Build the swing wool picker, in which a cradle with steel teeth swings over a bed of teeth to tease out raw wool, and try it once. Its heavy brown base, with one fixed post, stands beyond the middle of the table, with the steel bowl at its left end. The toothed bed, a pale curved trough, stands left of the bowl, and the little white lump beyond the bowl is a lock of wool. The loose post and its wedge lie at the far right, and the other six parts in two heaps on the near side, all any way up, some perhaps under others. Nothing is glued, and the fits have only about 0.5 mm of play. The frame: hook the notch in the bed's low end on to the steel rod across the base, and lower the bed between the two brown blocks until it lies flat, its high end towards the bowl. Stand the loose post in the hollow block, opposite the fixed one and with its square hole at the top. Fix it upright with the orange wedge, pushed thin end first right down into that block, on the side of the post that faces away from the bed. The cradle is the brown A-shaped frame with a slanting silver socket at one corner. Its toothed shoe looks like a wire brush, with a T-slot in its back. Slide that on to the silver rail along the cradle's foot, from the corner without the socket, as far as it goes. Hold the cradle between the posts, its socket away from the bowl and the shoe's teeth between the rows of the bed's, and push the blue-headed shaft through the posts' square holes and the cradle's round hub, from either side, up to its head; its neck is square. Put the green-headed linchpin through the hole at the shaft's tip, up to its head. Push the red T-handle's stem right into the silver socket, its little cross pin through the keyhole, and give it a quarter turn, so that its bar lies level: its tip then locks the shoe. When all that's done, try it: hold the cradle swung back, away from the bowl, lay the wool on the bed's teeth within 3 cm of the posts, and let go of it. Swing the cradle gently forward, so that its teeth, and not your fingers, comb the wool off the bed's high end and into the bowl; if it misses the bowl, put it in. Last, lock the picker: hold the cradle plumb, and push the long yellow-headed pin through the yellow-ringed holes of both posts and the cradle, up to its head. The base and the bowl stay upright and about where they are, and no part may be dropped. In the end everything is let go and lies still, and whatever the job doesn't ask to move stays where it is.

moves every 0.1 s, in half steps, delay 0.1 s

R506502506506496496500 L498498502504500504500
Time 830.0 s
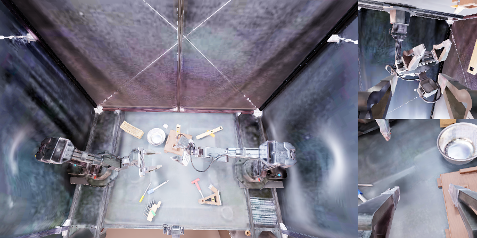C565 R496749311419557514531521593064 L482737298599502517483512598064

R515504513512494491500 L498496504508500506500
R533514526519490485500 L494490508519500511500
R548514540525490481500 L489484515525498515500
R561516549525488479500 L487480519529500518500
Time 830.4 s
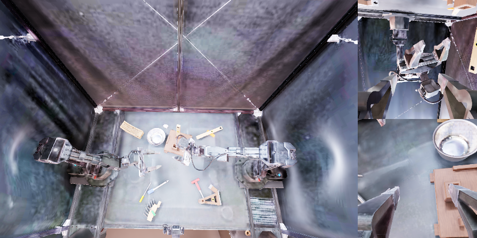C565 R501752315424562516526507596064 L481738299598509517483499599064

R565518549525488475500 L487480519529500518500
R546510536515494483500 L493480516519500511500
R546510534515492483500 L491482517517500511500
R552518537519488479500 L487482521521500515500
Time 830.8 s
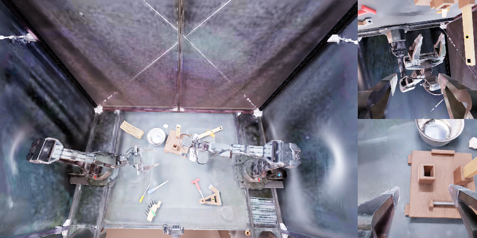C565 R512757322432571520517489598064 L477738302597519518486479597064

R546514536515490483500 L489482521517500513500
R552516539513490481480 L487490521515502515500
R556520541513488479480 L483496521517504519500
R552516537509490481488 L485496521515504517500
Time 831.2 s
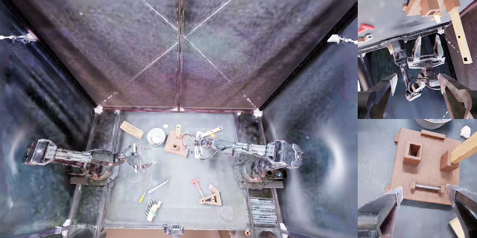C565 R520760328440577521508479598046 L474739305594528518492467594064

R554518537507490482500 L483496521515504517500
R558520539507486480500 L481498523517504519500
R556520537507488480500 L483496523515504517500
R558520541505488480500 L481496525513504517500
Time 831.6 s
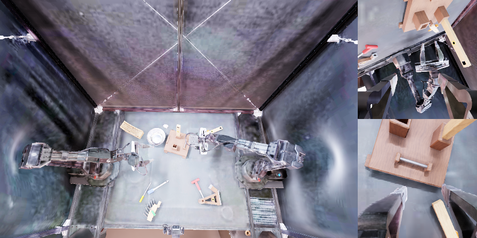C565 R530765335449583520496474596045 L470742308590539518501456590064

R560524539503484480500 L478496529513504517500
R562524543503484480500 L478498531515502517500
R564526545499484480500 L476498535513502517500
R564530545497484480500 L474498537513504519500
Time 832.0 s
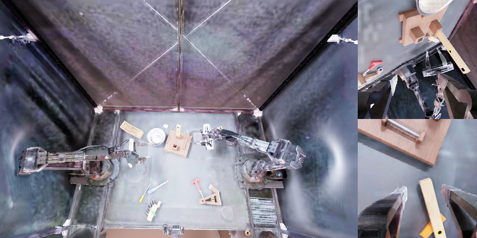C565 R542769342459590517479473594045 L464745313584551520512447584064

R565530547495484482500 L472500540511502519500
R542518530495492490500 L485492527505498510500
R540516530494490492500 L482494529505498512500
R544518534492484492500 L474494537507500516500
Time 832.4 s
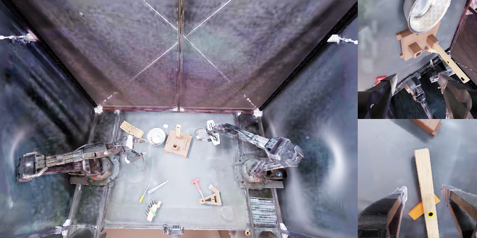C565 R551774348465593510468478592045 L459747318578559522520444580064

R552520543492486492500 L469496550507498518500
R542514540492492496500 L463504554501498522500
R528508529494494498500 L457510554497500526500
R515504521496494500500 L460514546495498524500
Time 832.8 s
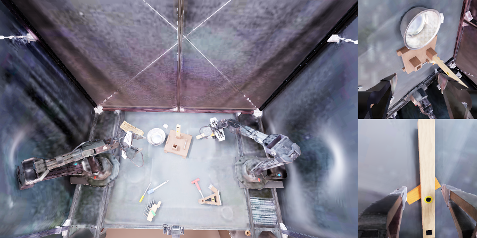C565 R559777353468595504461483591045 L452750326569569523529445578064

R505500514 L460514546489498521500
R499496510 L456518548485500521500
R494494508 L457518550483498519500
R494492508 L457518552479498515500
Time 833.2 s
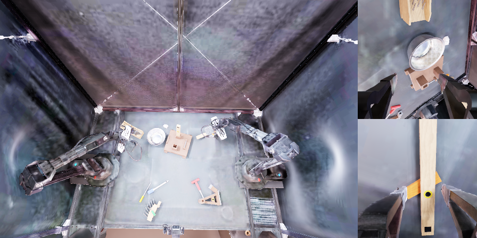C565 R560778353469595503460484590045 L442755335556581517538457582064

R494494508 L457518552475500513500
R494494506 L456520548475498511500
R496496504 L457520550472498505500
R498498504 L457522550470500502500
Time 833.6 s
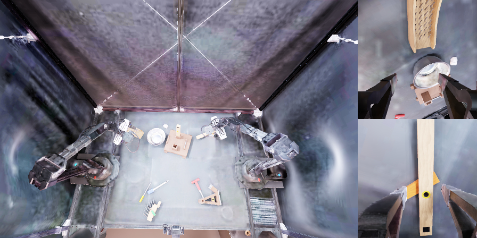C565 R560777354468595503460484590045 L434760341549587505543471586064

L460518548472498497500
L458518548472498493500
L459520550469500490500
L462516546473498489500
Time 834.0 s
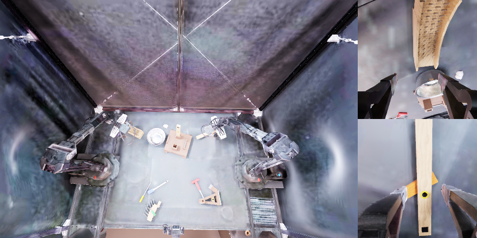C565 R559777354468595503460484590045 L426766349550586488544487589064

L460518548477498483500
L460520548477500479500
L460518546479500481500
L466514542483500481500
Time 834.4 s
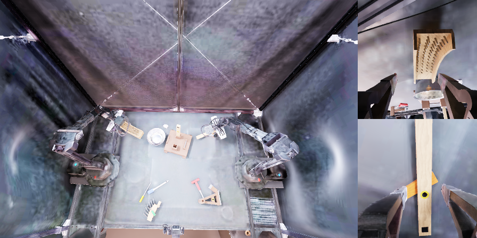C565 R559777354468595503460484590045 L417772357557578474544498590064

L476510535489500483500
L478506531491500482500
L481502527493498486500
L483502525495498488500
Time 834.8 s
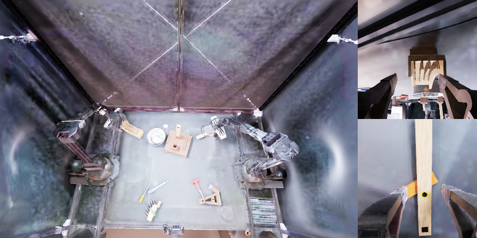C565 R559777354468595503460484590045 L414774361563571469545500589064

L485502519498498492500
L487502513498498494500
L490502509496500494500
L491502511496500494500
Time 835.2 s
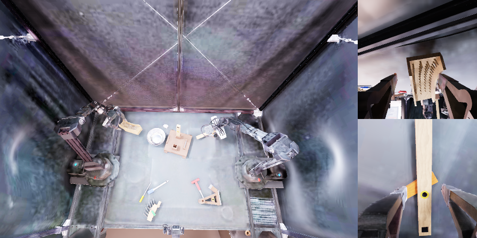C565 R559777354468595503460484590045 L411776363567568469543499590064

L492504508496502494500
L494500508498502494500
L500496502
L504492502
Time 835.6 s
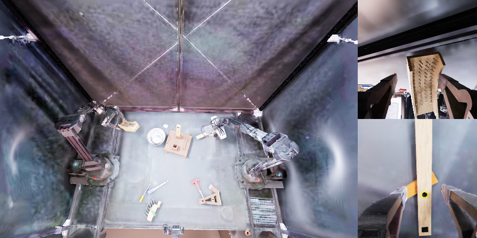C565 R559777354468595503460484590045 L409778364568565467544500590064

L504490502
L504490504
L504488504
L502490504
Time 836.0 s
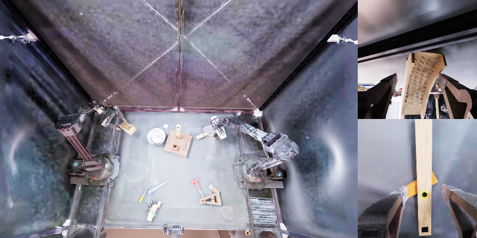C565 R559777354468595503460484590045 L409777364568565466544500590064

L502492504
L502494504
L502494504
L502494504
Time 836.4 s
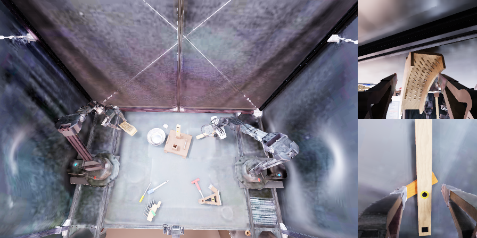C565 R559777354468595503460484590045 L410777364568565466544500590064

L500496502
hold
hold
hold
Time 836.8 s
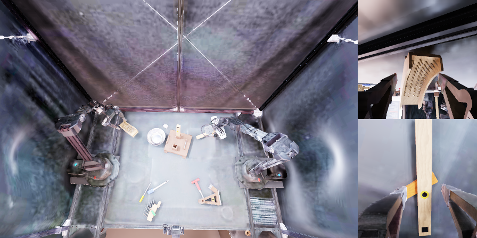C565 R559777354468595503460484590045 L410776365568565467544499590064

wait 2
L498496498
L498490498
L498486500
L498486498
L498484500
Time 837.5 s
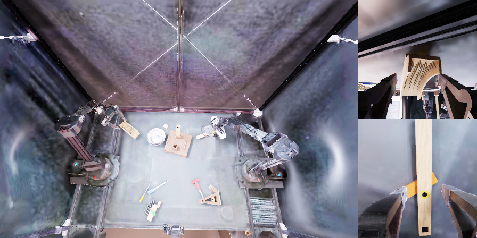C565 R559777354468595503460484590045 L410775364568565467544499590064

L496484500
L496484500
L496484502
L496484500
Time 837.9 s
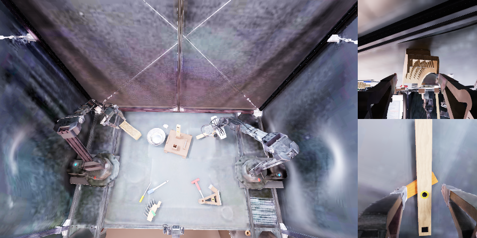C565 R559777354468595503460484590045 L410772364568565466545499589064

L496484500
L496484500
L496484500
L496488500
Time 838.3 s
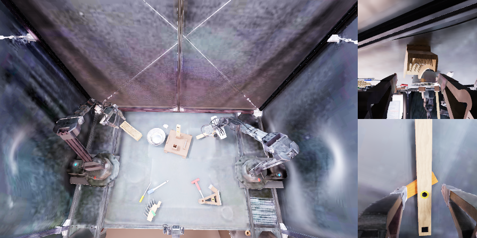C565 R559777354468595503460484590045 L410770364568565466545500589064

L496494502
L496498502
L496498502
L496498502
L496498502
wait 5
R498492498 L494492496500504500500
R498484498 L489484491500510500500
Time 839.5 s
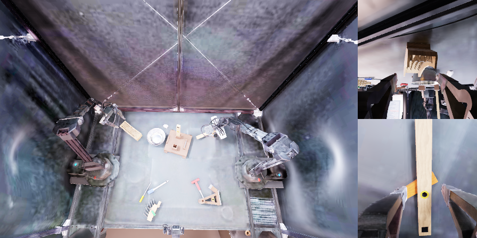C565 R559777354468595503460484590045 L409768364568565466545500589064

R498480496 L483494485502516500500
R498478498 L483508483500520500500
R498482498 L483514483500520500500
R498486498 L489514489498512500500
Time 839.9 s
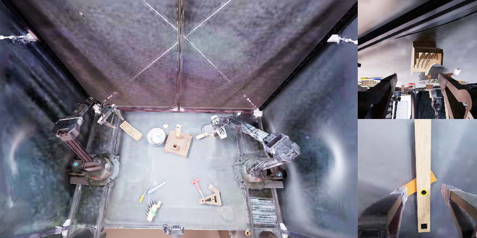C565 R559774354468595503460484590045 L407767361564566460554499584064

R498492498 L494520492498508500500
R498494498 L496522494498506498500
R498496500 L496526494498506498500
R498494500 L496526494
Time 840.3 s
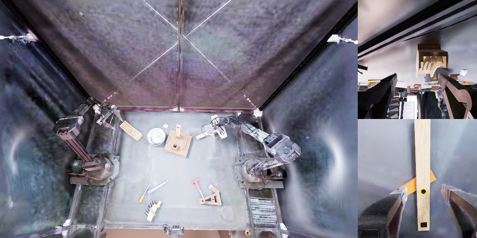C565 R560774354468595503460484590045 L406769360563565458557499582064

R496494498 L498526494498504500500
R498496498 L498522494
L500518492
L502514492
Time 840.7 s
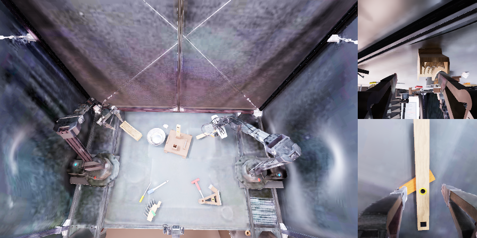C565 R559773354468595503460484590045 L405771361562566457558499582064

L502512492
L502512492
L502510494
L502508492
L502506494
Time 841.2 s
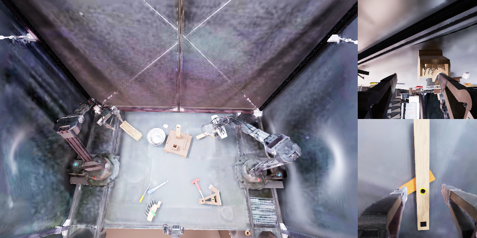C565 R559773354468595503460484590045 L405772360562565456558499581064

L500504496
hold
hold
hold
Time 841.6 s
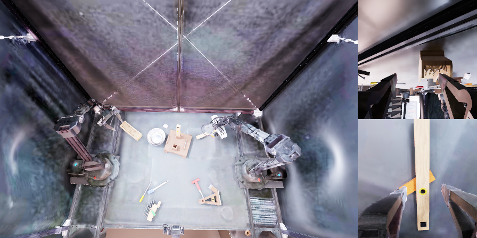C565 R559773354468595503460484590045 L405773360562565456558499581064

hold
R494510500 L506500504
R490524499500500502500 L513498509
R486538499 L517500515
R490548497 L521500519
R494548492 L521498523500500500500
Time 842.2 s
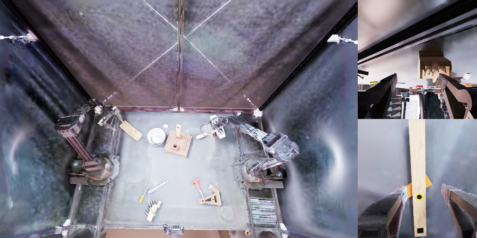C565 R556776356466594505461481590045 L407773360562565455558500581064

R495544490 L521498523
R499538490 L519498523
R501534490 L521498523
R505526490 L521502519
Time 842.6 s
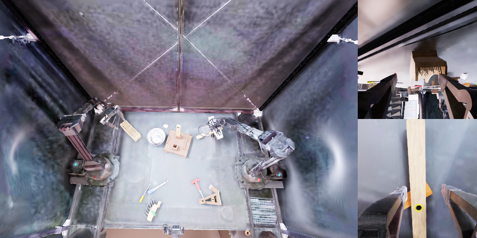C565 R555781356466594505461481590045 L409773363562564455559500581064

R507518490 L521504517
R509516489 L520510509502500500500
R509516487 L520514501
R507516488 L520516497
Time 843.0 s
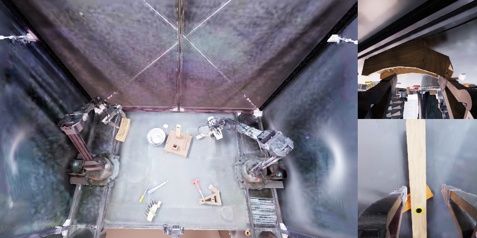C565 R554781356466594505461481590045 L412775364562564455558500581064

R507514490 L522518493
R508510492 L521520489
R506506494 L523520485
R502506496 L519518483496506500500
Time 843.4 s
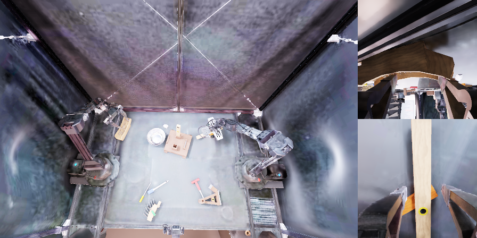C565 R555783355467594503460483590045 L414776365564564458556497583063

L519522481496506502500
L523524479496506502500
L525526477496506502500
L525530477496508504500
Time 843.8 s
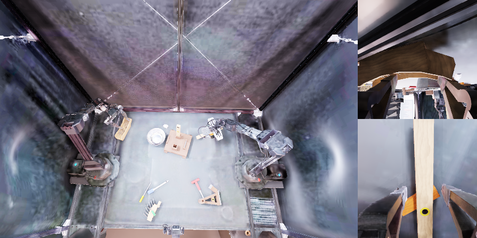C565 R555783354467594503460483590045 L414776365566563459555496583063

L527532475496508504500
L525530475494508504500
L525530475494510506500
L523530475494510506500
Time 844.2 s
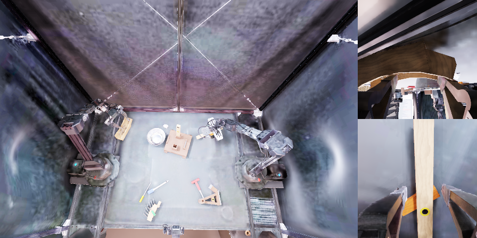C565 R555783354467594503460483590045 L415776365567563460555495584062

L523530475494510506500
L521530475494512506500
L521530475494512506500
L521530475494510506500
L521530475494512506500
L521530475494512506500
L521530475494510506500
L521530475494510506500
L521530475494510506500
R500498500500500502466 L511516487496506504500
R500498502500500502466 L502504496500502500500
R498480500502498500478 L490490505498500502500
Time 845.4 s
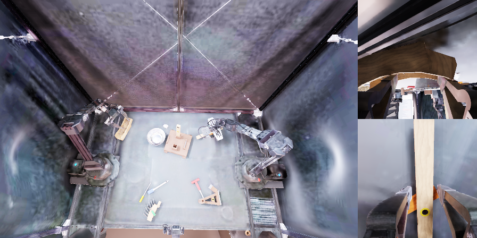C565 R555783354467594503460483590022 L415776364567563460555495584062

R500458498504498498490 L477478511498498504500
R493450488514492493489 L469466518497488510500
R485448483524486491489 L463454528497478514500
R479458473531480486490 L477452525499468518500
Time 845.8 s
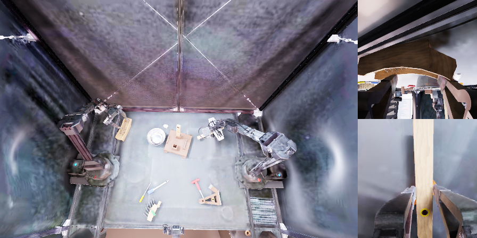C565 R555777352470595507457480588022 L412774365565564461550502586063

R480468467535476484490 L493460516499464520500
R482476463535474482490 L503470510499462522500
R482476463537474480490 L504474508497462520500
R484476465537474480490 L506478504495462520500
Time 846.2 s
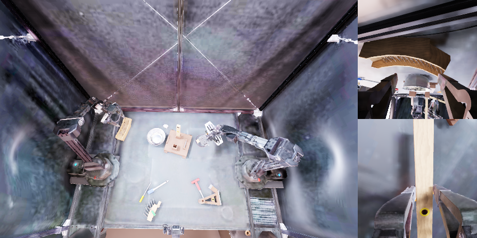C565 R552773346479595523444469576022 L410769367564572473528510595063

R482474465537474482490 L508480504495462520500
R484476467537474480490 L510480503497464522500
R484476467539474480490 L508484504497464522500
R482476465539474480490 L508486504497464522500
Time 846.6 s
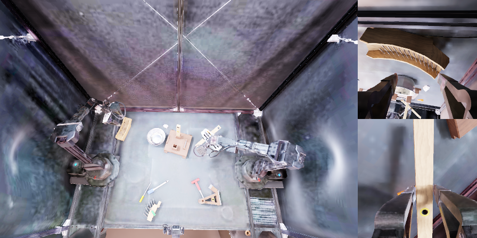C565 R549769339486589543428461558022 L411767367558580485500518598063

R482474467539474480490 L508488504497464522500
R482474469537476480490 L506490504497464522500
R480476469537476480490 L508490506497464520500
R480476467537476480490 L508492504497464520500
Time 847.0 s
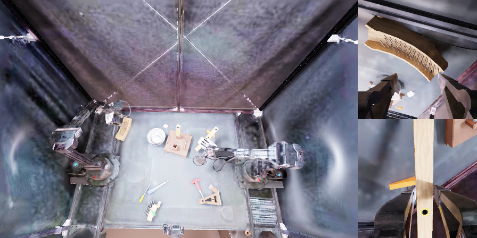C565 R546765333488580559417460538022 L411767367549587494474521594063

R478474467539476480490 L506490506497464522500
R476472467539476482490 L506492506497464522500
R472470465539476482490 L506494506497464522500
R470468466537476484490 L508494506497464522500
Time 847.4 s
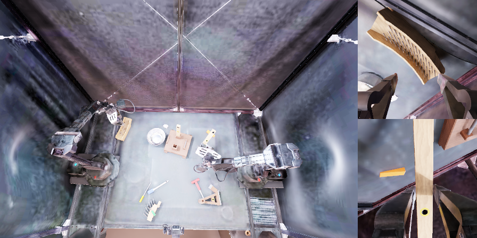C565 R543761327488567574408465516022 L412767367537593499449521584063

R470468466537476484490 L508496506497464522500
R470466464537476484490 L506496508499466520500
R470466464539476484490 L506498508499466520500
R470468462539476482490 L507500510499466520500
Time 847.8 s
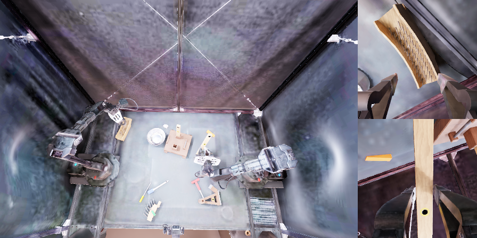C565 R540757321484553583404473499022 L412768366526597501431518570063

R470468462539476482490 L507500510497466522500
R472466463537476484490 L509502510497466522500
R474470465533478486490 L509504512499470520500
R477474473526482491490 L507502514501478514500
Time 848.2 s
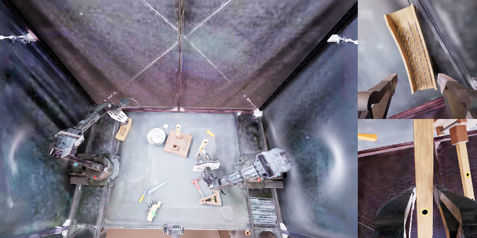C565 R537753315478538590403486482022 L413770365513599501415510552063

R481478477522486493490 L507502514501484510500
R481480481520488493490 L505500516501484510500
R483480483518490493490 L507500514501486510500
R483482481516490495490 L509500514502488508500
